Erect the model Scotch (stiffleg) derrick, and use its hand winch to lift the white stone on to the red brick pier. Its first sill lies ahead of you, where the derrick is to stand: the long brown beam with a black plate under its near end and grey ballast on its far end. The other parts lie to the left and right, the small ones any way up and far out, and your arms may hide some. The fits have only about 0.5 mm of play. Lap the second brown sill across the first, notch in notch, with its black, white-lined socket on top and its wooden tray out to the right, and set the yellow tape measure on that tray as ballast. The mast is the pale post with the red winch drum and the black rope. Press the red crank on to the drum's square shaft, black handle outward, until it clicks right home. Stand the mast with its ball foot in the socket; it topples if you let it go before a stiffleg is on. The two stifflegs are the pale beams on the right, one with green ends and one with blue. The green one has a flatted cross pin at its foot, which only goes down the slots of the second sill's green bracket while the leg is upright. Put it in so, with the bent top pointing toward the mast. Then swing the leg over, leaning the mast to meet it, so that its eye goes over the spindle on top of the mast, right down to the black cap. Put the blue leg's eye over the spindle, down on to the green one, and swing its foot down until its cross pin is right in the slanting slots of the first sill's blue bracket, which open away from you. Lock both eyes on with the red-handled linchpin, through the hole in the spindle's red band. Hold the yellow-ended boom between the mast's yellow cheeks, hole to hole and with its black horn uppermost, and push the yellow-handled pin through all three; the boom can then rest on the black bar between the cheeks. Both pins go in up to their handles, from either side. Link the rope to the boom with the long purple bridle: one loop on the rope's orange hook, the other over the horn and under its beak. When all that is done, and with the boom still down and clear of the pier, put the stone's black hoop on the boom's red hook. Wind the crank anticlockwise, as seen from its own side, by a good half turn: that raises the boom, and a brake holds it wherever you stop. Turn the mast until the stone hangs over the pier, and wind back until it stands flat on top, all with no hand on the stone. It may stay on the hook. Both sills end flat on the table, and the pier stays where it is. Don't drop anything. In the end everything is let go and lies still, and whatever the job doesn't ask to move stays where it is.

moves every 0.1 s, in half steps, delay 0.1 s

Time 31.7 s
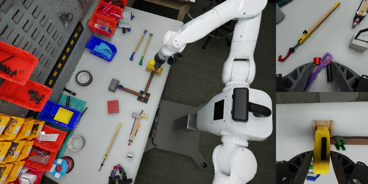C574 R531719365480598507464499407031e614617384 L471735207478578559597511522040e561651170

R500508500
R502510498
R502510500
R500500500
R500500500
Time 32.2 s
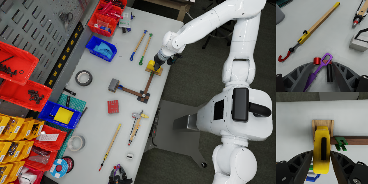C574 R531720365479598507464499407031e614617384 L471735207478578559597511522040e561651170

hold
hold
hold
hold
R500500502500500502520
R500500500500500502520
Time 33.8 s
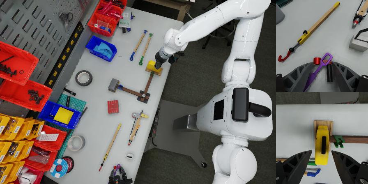C574 R532713365479597508467500406036e617616383 L471735207478578559597511522040e561651170

R487468525516474498500
R485476526516470498500
R483480526518470498500
R483484524518470496500
R485486524515468495500
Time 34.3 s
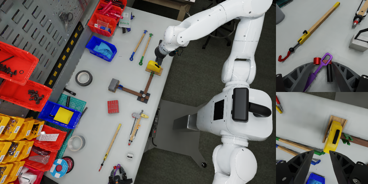C574 R530706372478596517492516402031e617614382 L471735207478578559597511522040e561651170

R485490524514470491500
R491492533519474485500
R492494539519474485500
R490496535517474486500
R491500533517474484500e462476457
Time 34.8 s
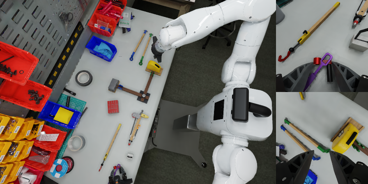C574 R526704379481595526522530407031e610603370 L471735207478578559597511522040e561651170

R490500529516472482500e461486466
R488504529514474480500
R487508525512476479500
R485508524509474477500e445490449
R483508522510474479500e443484431
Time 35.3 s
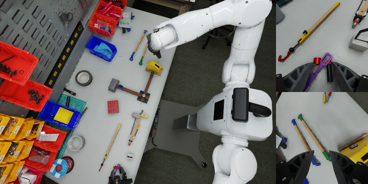C574 R523705386490593534551534421031e600601363 L471735207478578559597511522040e561651170

R490508535514476478500
R491512533511474477500
R488516529507474476500
R487520525504476474500e443520466
R487522525504476474500e444524470
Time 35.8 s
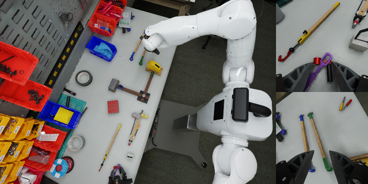C574 R520708393500592540575526440031e587602352 L471735207478578559597511522040e561651170

R488520529506476474500
R490520527503478477500
R488518521502480481500
R489514517503484485500
R492514512501488487500
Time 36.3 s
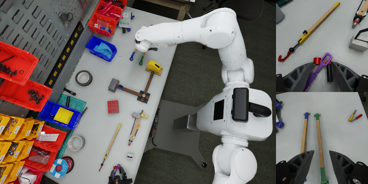C574 R517713399511589544590510457031e576608347 L471735207478578559597511522040e561651170

R494512510500490490500
R494510510500490490500
R494510510500490490500
R494510510500490492500
R495508507501494494500
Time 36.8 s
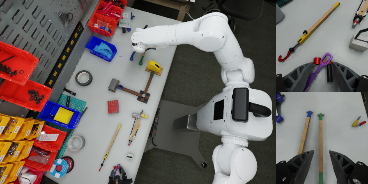C574 R516716401515588545594501467031e571613347 L471735207478578559597511522040e561651170

R498502502
hold
hold
hold
R500518508
R501538514
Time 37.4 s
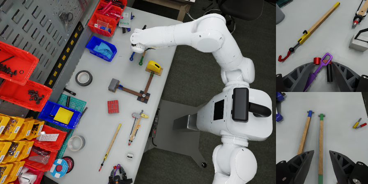C574 R516717402516587546595499468031e570614347 L471735207478578559597511522040e561651170

R504530509
R504524509
R500528510
R505530511
R502524510
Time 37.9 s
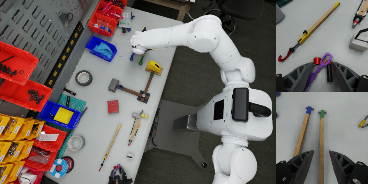C574 R516725404516587546595499469031e568618349 L471735207478578559597511522040e561651170

R501514506
R501512504
R501512506
R501516506
R501512506
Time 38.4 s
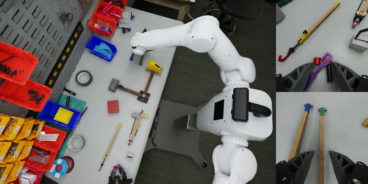C574 R517729405516587546595499469031e567620350 L471735207478578559597511522040e561651170

R501512504
R501512504
R501508504500500502469
R500502502500500502469
R500500500500500500484
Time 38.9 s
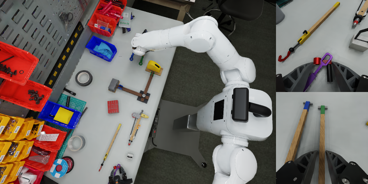C574 R517731406516587546595500469013e566621351 L471735207478578559597511522040e561651170

R500500500500500500490
R500500500500500500490
R500500500500500500490
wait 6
L500500500500500500514
L500500500500500500512
L500502500500500500507
